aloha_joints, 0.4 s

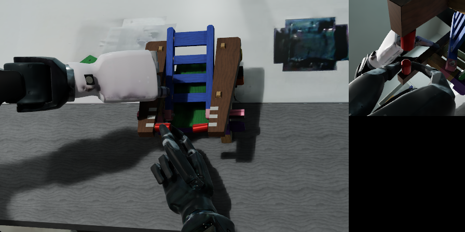R joints -7 -1 36 -9 67 -4 -27, 406 22 121, 59 53 61, 72 1 -70, 13, tips 3 93 172, 5 131 183, -7 91 119, -28 92 121, -46 95 119. L joints -75 46 -86 -7 57 -5 -5, 479 63 119, 50 3 -87, 4 -100 -1, 34, tips 14 101 164, 16 159 170, 22 103 108, 41 105 108, 58 110 105. Camera -27 -184 720, 58 25 -77, 16 -97 -19
[-1.315, 0.799, -1.503, -0.118, 1.000, -0.094, -0.083, 0.36, 0.014, 0.101, 0.164, 0.016, 0.159, 0.170, 0.022, 0.103, 0.108, 0.041, 0.105, 0.108, 0.058, 0.110, 0.105, -0.120, -0.012, 0.631, -0.149, 1.172, -0.072, -0.469, 0.13, 0.003, 0.093, 0.172, 0.005, 0.131, 0.183, -0.007, 0.091, 0.119, -0.028, 0.092, 0.121, -0.046, 0.095, 0.119]

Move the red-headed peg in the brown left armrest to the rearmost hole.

[-1.317, 0.798, -1.502, -0.118, 1.000, -0.095, -0.083, 0.00, 0.014, 0.101, 0.164, 0.016, 0.158, 0.170, 0.022, 0.103, 0.108, 0.041, 0.105, 0.108, 0.058, 0.110, 0.105, -0.120, 0.004, 0.645, -0.133, 1.157, -0.085, -0.467, 0.00, 0.003, 0.092, 0.172, 0.005, 0.131, 0.183, -0.007, 0.091, 0.119, -0.028, 0.092, 0.121, -0.046, 0.095, 0.119]
